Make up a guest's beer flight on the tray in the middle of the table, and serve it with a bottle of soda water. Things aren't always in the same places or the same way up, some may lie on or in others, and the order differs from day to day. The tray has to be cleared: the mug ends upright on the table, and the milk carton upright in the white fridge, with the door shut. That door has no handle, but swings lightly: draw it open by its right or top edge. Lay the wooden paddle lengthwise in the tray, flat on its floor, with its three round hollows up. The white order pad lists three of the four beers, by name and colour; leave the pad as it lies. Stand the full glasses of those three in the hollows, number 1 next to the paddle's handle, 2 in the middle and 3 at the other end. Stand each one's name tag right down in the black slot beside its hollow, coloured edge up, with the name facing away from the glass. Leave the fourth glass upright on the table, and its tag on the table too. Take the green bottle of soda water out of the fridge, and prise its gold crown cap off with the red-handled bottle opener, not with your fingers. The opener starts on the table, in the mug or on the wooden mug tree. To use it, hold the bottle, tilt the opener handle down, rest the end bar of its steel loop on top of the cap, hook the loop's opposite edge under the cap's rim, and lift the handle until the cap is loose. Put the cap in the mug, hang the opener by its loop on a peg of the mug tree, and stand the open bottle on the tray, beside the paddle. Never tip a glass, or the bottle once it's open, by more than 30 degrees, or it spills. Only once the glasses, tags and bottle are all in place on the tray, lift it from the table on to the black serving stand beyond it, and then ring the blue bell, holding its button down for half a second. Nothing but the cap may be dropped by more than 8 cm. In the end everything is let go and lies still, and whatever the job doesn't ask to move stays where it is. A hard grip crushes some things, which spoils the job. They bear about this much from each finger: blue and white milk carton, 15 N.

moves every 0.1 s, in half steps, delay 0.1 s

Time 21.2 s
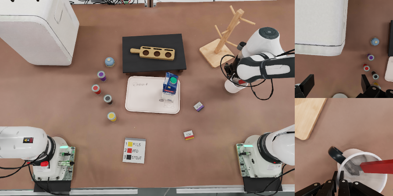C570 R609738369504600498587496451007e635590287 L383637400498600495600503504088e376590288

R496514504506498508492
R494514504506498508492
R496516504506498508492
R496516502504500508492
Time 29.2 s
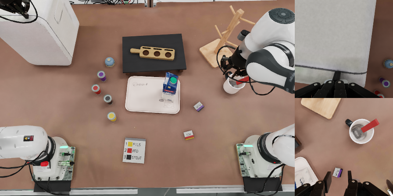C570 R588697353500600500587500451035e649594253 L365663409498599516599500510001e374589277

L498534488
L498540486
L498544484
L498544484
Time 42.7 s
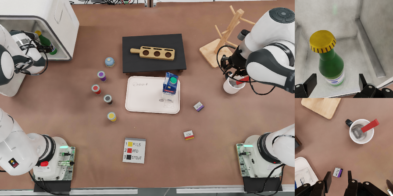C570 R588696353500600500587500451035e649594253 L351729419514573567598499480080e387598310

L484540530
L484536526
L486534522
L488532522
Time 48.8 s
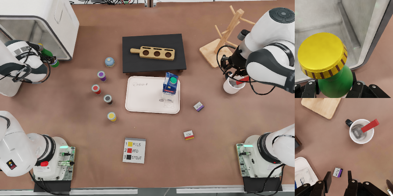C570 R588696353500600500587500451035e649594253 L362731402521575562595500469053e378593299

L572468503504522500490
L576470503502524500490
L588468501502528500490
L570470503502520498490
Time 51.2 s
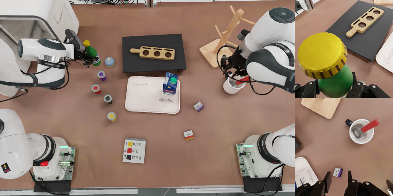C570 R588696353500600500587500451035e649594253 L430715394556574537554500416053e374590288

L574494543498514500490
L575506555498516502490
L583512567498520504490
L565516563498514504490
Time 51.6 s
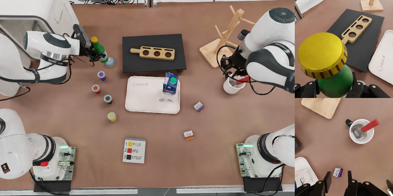C570 R588696353500600500587500451035e649594253 L441711397562572531545500411053e378591290

L563524573498514506490
L565526579498516506490
L571526589498518504490
L555524579496514504490
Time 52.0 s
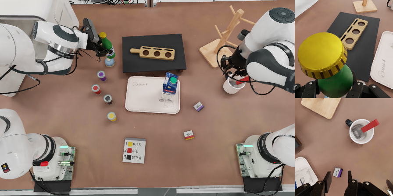C570 R588696353500600500587500451035e649594253 L448712403563573526537501407053e387593295

L557526583496514504490
L561528585496516504490
L569526591498518502490
L557524577498514502490
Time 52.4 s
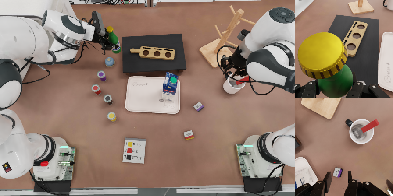C570 R588696353500600500587500451035e649594253 L457713413565573518526501403053e398598303

L559528579496514502490
L565530579496516502490
L571528583496520500490
L575534591496520500490
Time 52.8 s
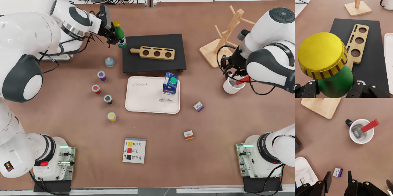C570 R588696353500600500587500451035e649594253 L463713420566574513518502402053e404604309

L573540591496520502490
L561542575496514502490
L547556556496510502490
L536564536494506502490
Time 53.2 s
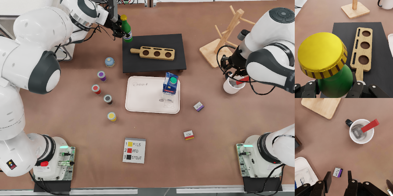C570 R588696353500600500587500451035e649594253 L471716431567574507508503400053e410613319

L528560522494504500490
L522556516494502498490
L520550512
L518538510
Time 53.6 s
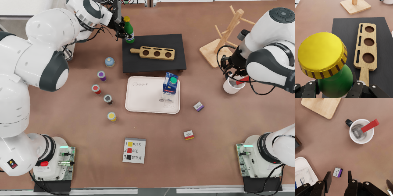C570 R588696353500600500587500451035e649594253 L473722433565575505506502400053e413617322

L518534510
L518532510
L520534510
L520536512
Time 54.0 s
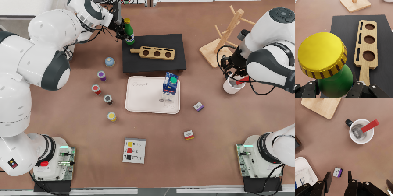C570 R588696353500600500587500451035e649594253 L472724433565576504506501400053e413619323

L520538512
L520538514
L520532514500498494490
L520526514500498494490
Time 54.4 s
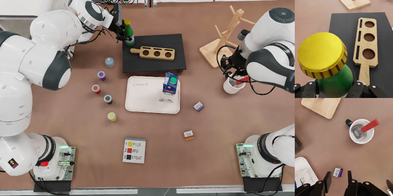C570 R588696353500600500587500451035e649594253 L472727432565576504505500400053e413620324

L522522514500498494490
L522520514500498494490
L520520514500498494490
L520520514500498494490
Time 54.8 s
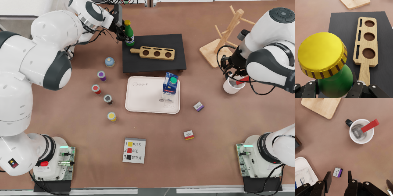C570 R588696353500600500587500451035e649594253 L473727432565576504505500400053e414620325

L518520514500498494490
L512516510
L506508508
L500506502
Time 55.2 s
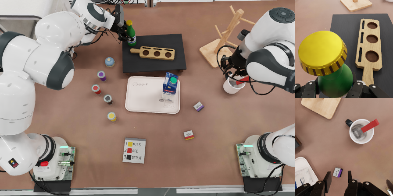C570 R588696353500600500587500451035e649594253 L475729434567574504506500400053e414622326

L498506498
L496506498
L496506498
L496506498500500500535
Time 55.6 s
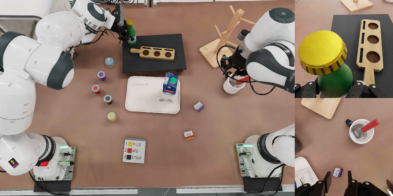C570 R588696353500600500587500451035e649594253 L475729435567574504506500400053e415623326

L496506498500500500535
L496506498500500500535
L498504496498500502526
L500498496498500500514
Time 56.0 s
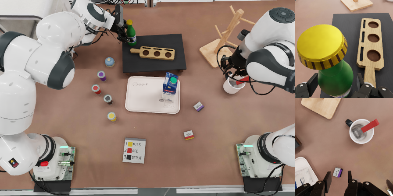C570 R588696353500600500587500451035e649594253 L474731435567574504506500400086e415623327

L504492496
L502492498
L502492496
L502494496
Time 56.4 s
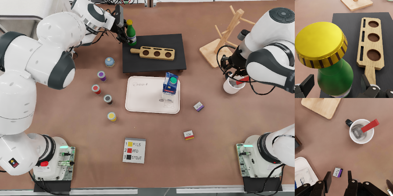C570 R588696353500600500587500451035e649594253 L475731435567574504506501400088e415623327

L500494496
L500494496
L500496496
L498496496
L498496496
L498496496
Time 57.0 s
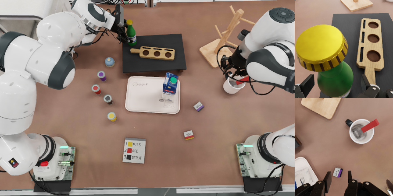C570 R588696353500600500587500451035e649594253 L475730435567574504506500400088e414623327

L474486496
L450478494
L424468483
L408462471
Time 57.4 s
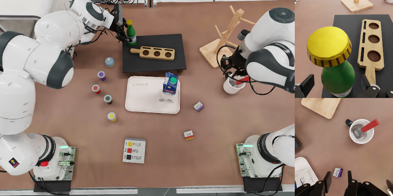C570 R588696353500600500587500451035e649594253 L473728435568573504507500400088e413622327

L425464439500506500500
L449470412502508498500
L469478392502510498500
L483486380502510498500
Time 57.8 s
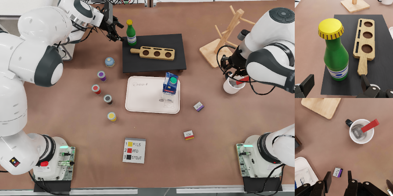C570 R588696353500600500587500451035e649594253 L463723431569573503506499400088e408615323

L491490376502510498500
L493492378504508498500
L491494406504506500500
L491492408506506500500
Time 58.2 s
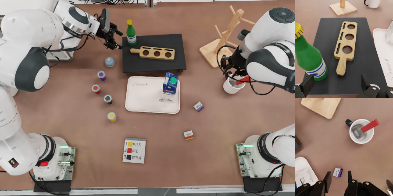C570 R588696353500600500587500451035e649594253 L463721415571571500502497400088e403607316

L491490408506506498500
L491492398506506498500
L491494418506504498500
L497492414506504498500
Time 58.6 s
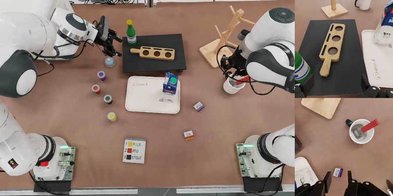C570 R588696353500600500587500451035e649594253 L463720403572569497499497400088e399601310

L503490412506504496500
L511490404506506496500
L509492424506504496500
L523494428506502494500
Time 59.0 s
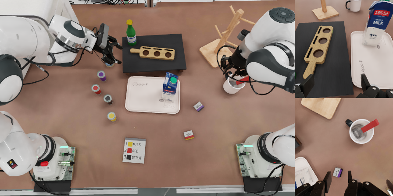C570 R588696353500600500587500451035e649594253 L464718391573568494495497400088e395597304

L535496430506502494500
L547500424506502494500
L537504442506502496500
L544506450506502496500
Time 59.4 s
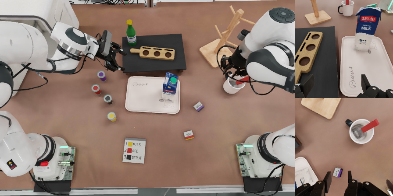C570 R588696353500600500587500451035e649594253 L471718379575565492492497400088e393595299

L554506457506502496500
L566508457506502494500
L552510466506502496500
L556514469506502498500
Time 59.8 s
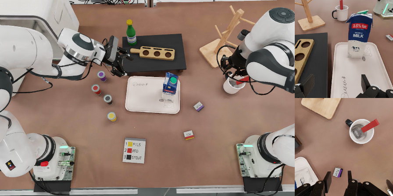C570 R588696353500600500587500451035e649594253 L481717372577563490489497401088e394595298

L560520471506502498500
L568522471506502498500
L578528471506502498500
L580532475506502498500
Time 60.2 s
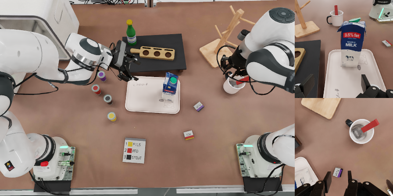C570 R588696353500600500587500451035e649594253 L490716365579560488487498401088e396595297

L568532487
L560532493506502500500
L552530498
L546528502
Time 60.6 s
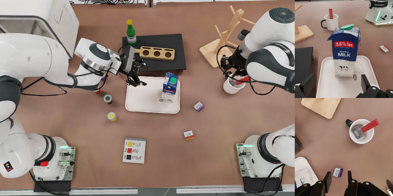C570 R588696353500600500587500451035e649594253 L500718360580559486485498401088e400596297

L538528506
L532526506506498500500
L528526506
L524526508
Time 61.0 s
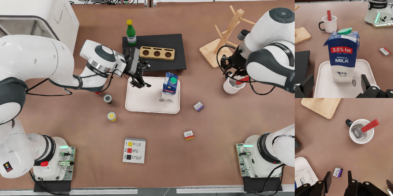C570 R588696353500600500587500451035e649594253 L504718358580558486484498401088e402597297

L524526506
L522524508506500502500
L522526508506500502500
L522526508506498502500
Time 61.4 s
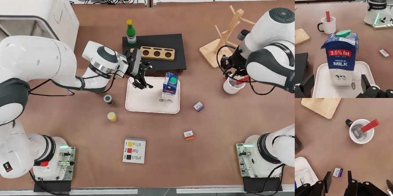C570 R588696353500600500587500451035e649594253 L507718357580558485483498401088e404598297

L518526510506498502500
L514524510506498502500
L510524514506498502500
L508524514506496502500
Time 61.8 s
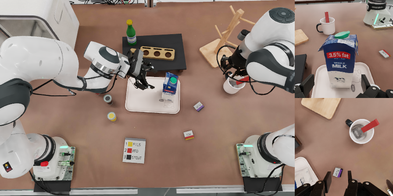C570 R588696353500600500587500451035e649594253 L508719357580557485483498402088e404598298

L506524514506496502500
L506524514506498502500
L506522510
L506516508
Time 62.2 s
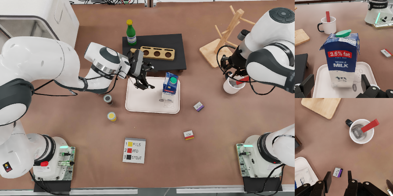C570 R588696353500600500587500451035e649594253 L508720357580558486483499401088e405599298

L504508508
L500500504
L498496502
L496494500
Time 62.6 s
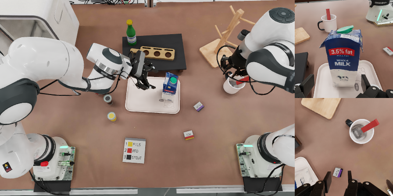C570 R588696353500600500587500451035e649594253 L509722358580559487483500401088e407600299

L496494500
L496494498
L498494496
L498494496
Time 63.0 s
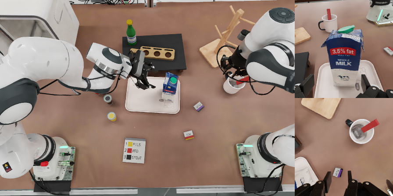C570 R588696353500600500587500451035e649594253 L509722359580559487484501401088e407600299

L498494496
L498494496
L498494496
L498494496
L498494496
L496496496
L496498496
L496500496
L496500496
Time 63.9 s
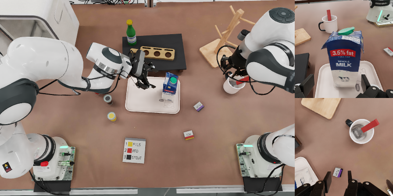C570 R588696353500600500587500451035e649594253 L509721359580559487484501401088e407600299

L496500496
L498500498
hold
hold
hold
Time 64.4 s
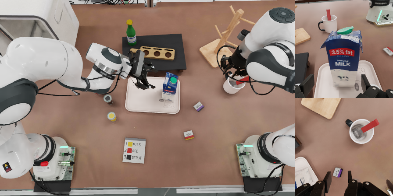C570 R588696353500600500587500451035e649594253 L509721358580558487484501401088e407600298

L516508494
L534514490500502500500
L552522484500504502500
L564530485
L560532495
L558538505
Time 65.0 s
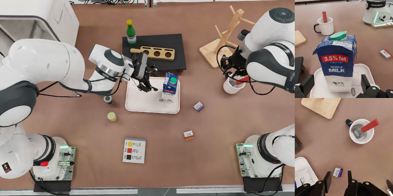C570 R588696353500600500587500451035e649594253 L513721354580558485481500402088e408600298

L554542512500498504500
L550540514
L544536514
L540534514
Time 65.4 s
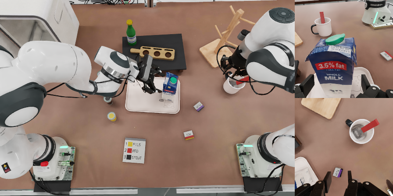C570 R588696353500600500587500451035e649594253 L518723353580558484480500402088e411602299

L538532512
L538532512
L538532512
L536532512
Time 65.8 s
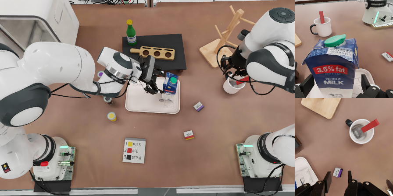C570 R588696353500600500587500451035e649594253 L521725353580558484480500402088e413604299

L536532512
L530530512
L526528512
L522526512
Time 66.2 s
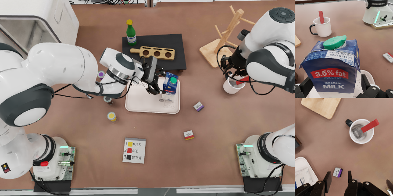C570 R588696353500600500587500451035e649594253 L523726352580558484480500402088e415605300

L522524514
L520524514
L520522512
L514518508
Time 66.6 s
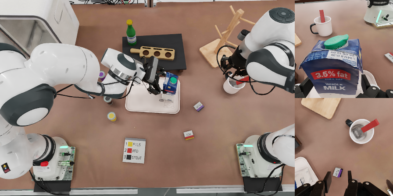C570 R588696353500600500587500451035e649594253 L524727353580559485481500402088e416606300

L508510506
L502502504
L498494502
L496492500
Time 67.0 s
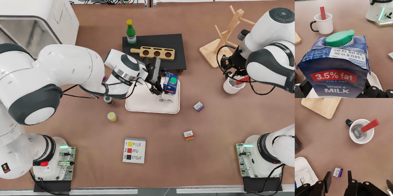C570 R588696353500600500587500451035e649594253 L526730354579559485481500402088e419608301

L494492498
L494492498
L494492498
L494492498
L494492498
L494492496
L494494494
L494496494
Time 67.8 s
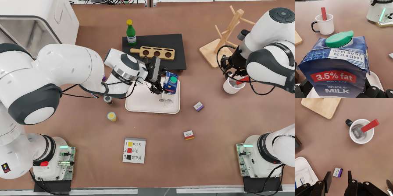C570 R588696353500600500587500451035e649594253 L526729355579559485482500402088e418608301

L494498492
L496500494
L498500496
hold
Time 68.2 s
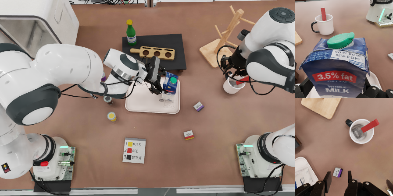C570 R588696353500600500587500451035e649594253 L525729354579559485482500402088e418607301

hold
hold
L500502500500502500493
L500502500500502500493
L500502500500502500493
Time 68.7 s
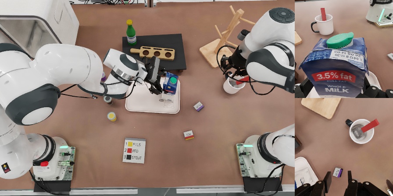C570 R588696353500600500587500451035e649594253 L525729354579559485482500402081e418607301

hold
hold
hold
hold
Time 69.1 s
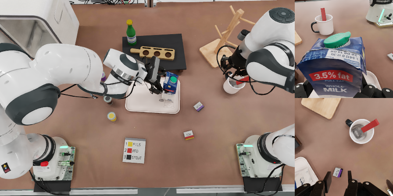C570 R588696353500600500587500451035e649594253 L525728354580559485482500402081e418607301

hold
hold
hold
hold
